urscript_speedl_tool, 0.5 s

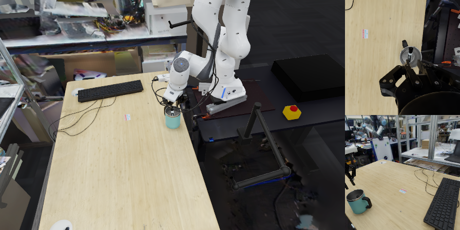R 10 880 941, -8 96 28, 96 0 28, 31. Camera 1050, 0 71 70, 100 0 0

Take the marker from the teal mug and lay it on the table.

speedl(in_tool([0.018, 0.000, 0.082, -0.01, -0.02, 0.00]), a=5)
rq_move(164)
